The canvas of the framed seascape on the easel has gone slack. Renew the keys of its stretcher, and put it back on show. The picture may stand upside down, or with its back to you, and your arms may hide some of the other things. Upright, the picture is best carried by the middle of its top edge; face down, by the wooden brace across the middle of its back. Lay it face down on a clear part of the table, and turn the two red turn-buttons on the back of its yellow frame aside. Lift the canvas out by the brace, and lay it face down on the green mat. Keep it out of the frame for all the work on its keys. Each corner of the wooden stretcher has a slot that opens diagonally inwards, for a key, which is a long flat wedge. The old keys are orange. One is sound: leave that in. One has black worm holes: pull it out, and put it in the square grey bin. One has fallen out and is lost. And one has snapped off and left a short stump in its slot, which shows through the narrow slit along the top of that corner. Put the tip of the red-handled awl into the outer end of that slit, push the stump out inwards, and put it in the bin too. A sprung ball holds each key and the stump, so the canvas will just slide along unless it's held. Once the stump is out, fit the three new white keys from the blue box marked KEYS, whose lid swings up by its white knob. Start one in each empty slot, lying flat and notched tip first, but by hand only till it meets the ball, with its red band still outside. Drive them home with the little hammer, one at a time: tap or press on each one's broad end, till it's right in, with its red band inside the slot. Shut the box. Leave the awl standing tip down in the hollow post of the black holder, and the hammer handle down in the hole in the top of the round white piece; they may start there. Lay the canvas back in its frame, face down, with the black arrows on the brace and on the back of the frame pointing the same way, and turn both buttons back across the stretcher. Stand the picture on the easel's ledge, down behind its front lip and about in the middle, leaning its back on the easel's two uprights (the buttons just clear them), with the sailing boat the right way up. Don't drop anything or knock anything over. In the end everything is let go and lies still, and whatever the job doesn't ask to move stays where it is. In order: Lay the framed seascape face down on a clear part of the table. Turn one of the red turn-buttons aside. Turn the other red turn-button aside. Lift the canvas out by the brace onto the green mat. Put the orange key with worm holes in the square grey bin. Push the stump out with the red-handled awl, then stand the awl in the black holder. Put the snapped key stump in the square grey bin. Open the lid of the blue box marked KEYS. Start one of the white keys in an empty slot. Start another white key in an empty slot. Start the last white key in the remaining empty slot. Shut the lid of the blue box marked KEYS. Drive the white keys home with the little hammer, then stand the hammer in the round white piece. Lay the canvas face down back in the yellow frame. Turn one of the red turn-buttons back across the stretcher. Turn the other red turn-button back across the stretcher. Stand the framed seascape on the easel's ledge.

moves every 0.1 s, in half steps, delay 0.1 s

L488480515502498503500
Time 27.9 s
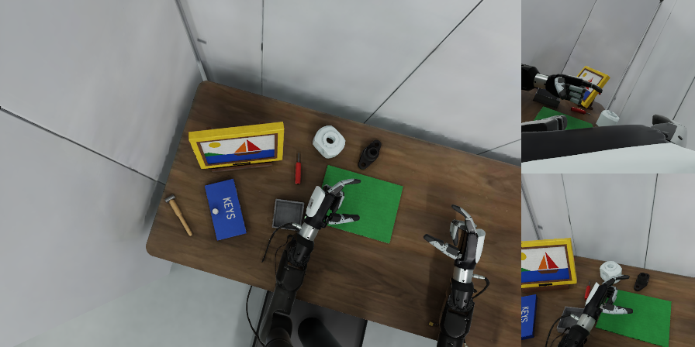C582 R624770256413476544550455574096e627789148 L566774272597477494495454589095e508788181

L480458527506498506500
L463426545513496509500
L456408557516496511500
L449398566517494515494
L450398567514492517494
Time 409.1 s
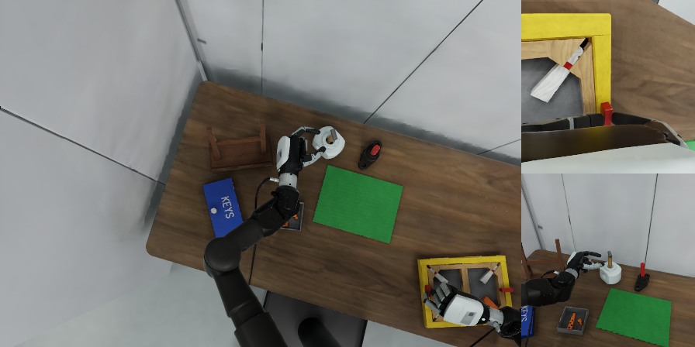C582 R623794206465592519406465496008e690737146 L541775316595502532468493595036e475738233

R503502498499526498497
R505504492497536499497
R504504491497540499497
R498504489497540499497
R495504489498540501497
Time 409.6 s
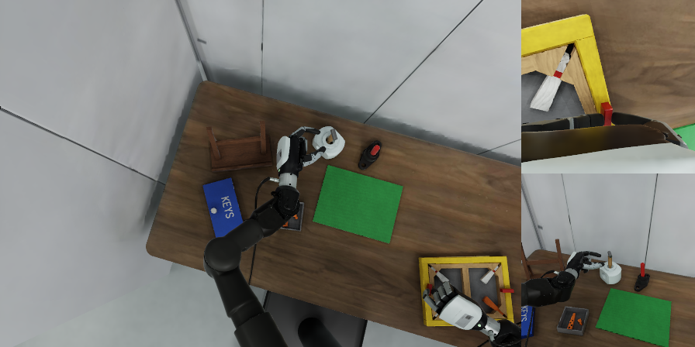C582 R623794207472592528408466520008e690738139 L541775316595502532468493595036e475738233

R495502489497540502497
R495502489498540504497
R495504489499540503497e469548432
R492504488499540503497e461558428
R494504487498542504497
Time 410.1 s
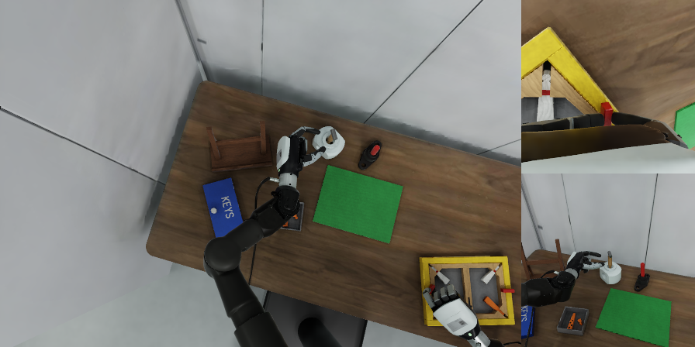C582 R624794207484592536420466550008e686744127 L541775316595502532468493595036e475738233

R492502488498542504497
R492504488498540504497e427576426
R491504489497542507497
R494504490497544507497
R492504491499544506497e393576440
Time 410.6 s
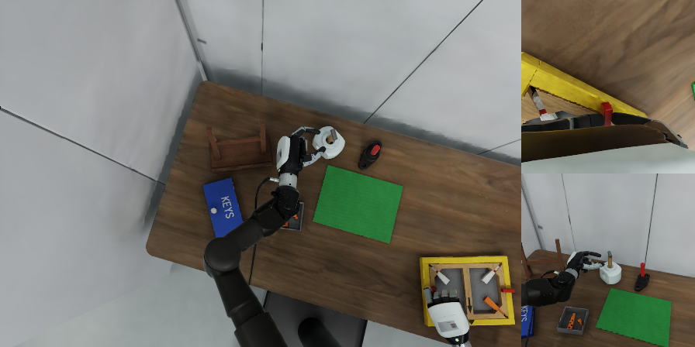C582 R625794206498592540442467574008e671759113 L541775316595502532468493595036e475738233

R492504491499542506497e382574445
R492504491497542507497
R492504491497542507497
R490506492499542506497e354554468
R491506494499538506497e351544472
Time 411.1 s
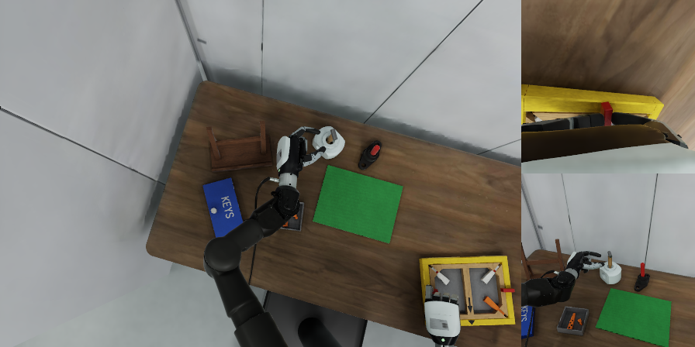C582 R625794205512592538471466590008e647774104 L541775316595502532468493595036e475738233

R491506494499534506497
R494506494499520506514
R493504497499508506507e461506494
R498502497e480500494
R500504496
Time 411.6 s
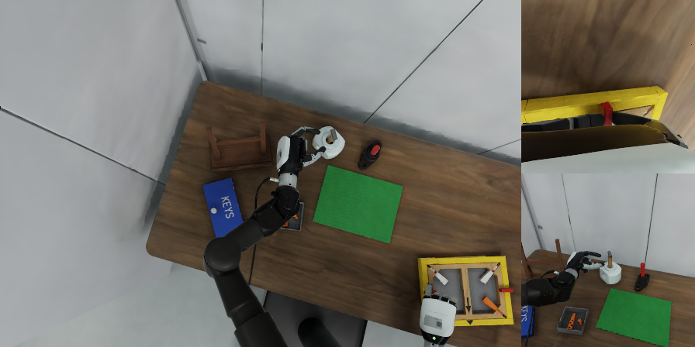C582 R624794205516592536488465593009e626780101 L541775316595502532468493595036e475738233

R500504496
R501504497
R498502497497500499515
R494498494497500499515
R495498496500500500509e469500489
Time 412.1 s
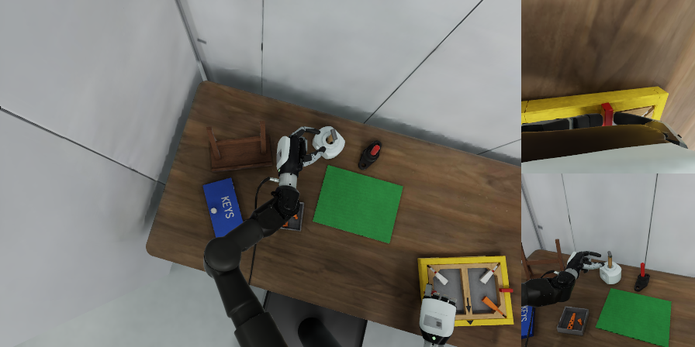C582 R623795205516592536489466593015e625780101 L541775316595502532468493595036e475738233

Re470500491
R501502497
R501502497
hold
hold
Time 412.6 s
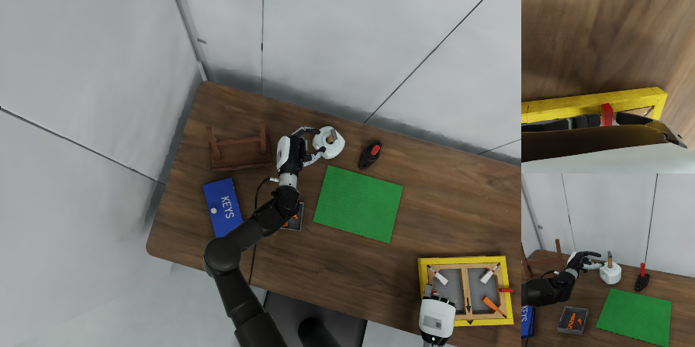C582 R623794205516592536489465593018e622780100 L541775316595502532468493595036e475738233

hold
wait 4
R500480500
R500458500
R510448501499490498500e514502507
R518448503500480496500e554494506
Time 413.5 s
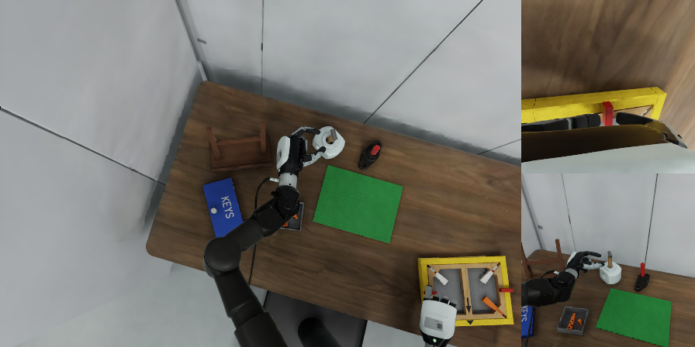C582 R622791204514593534487467594018e623780100 L541775316595502532468493595036e475738233

R529462501501472490505
R529474501503466486505
R529484501503462486506
R531490499503462486505
R540486500499462487506
